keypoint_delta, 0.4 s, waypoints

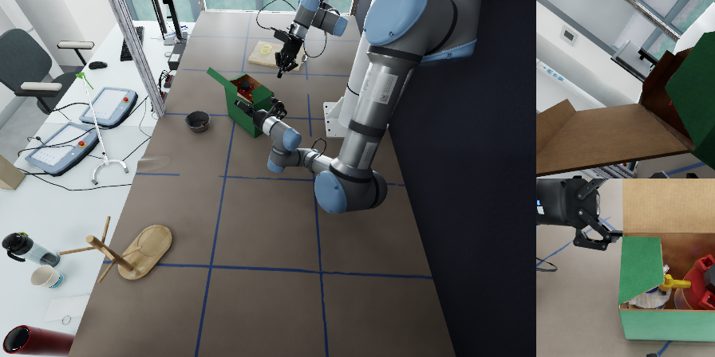R 60 751 1104, -38 85 -36, -68 1 73, 0. L -106 786 934, -67 9 73, 48 81 34, 88. Camera 1008, 1 82 57, 100 -1 0

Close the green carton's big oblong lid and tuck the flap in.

R500500500499500500499500500 L525484523459517460541486539
